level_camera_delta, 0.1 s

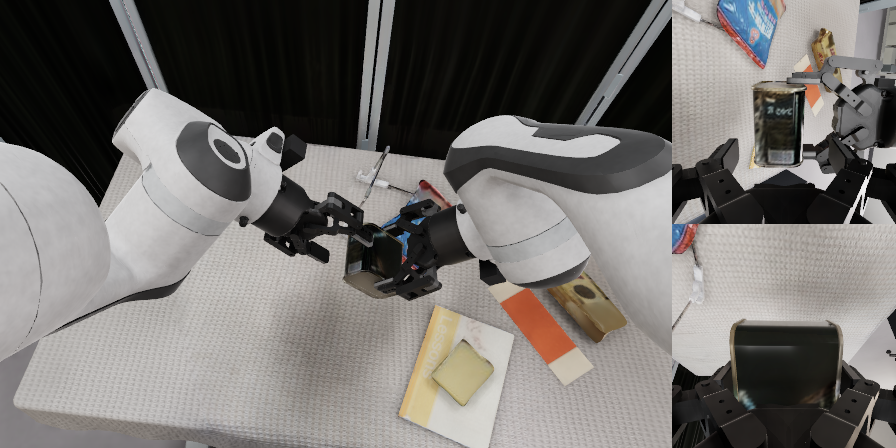R 72 639 339, -70 71 8, -11 0 -99, 82. L 13 595 335, 69 71 -9, 71 -70 -7, 79. Camera 831, 0 85 53, 100 0 0

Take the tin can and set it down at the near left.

R502500500500500500483 L529533505501500499500
